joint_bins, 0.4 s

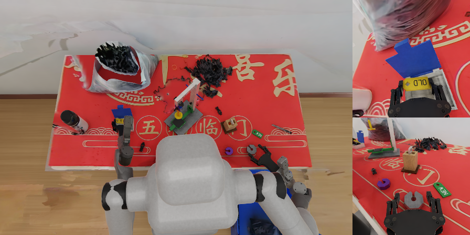R joints -53 32 20 -76 42 -44 60, 182 -373 43, 79 57 -21, 59 -81 1, 65. L joints 33 9 -2 -116 14 28 3, 380 327 40, 83 22 -50, -1 -91 -42, 59. Camera 0 44 1200, 32 -1 -95, -5 -100 0

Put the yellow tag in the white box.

122 121 127 101 113 137 110 123 128 128 128 129 128 125 129 255
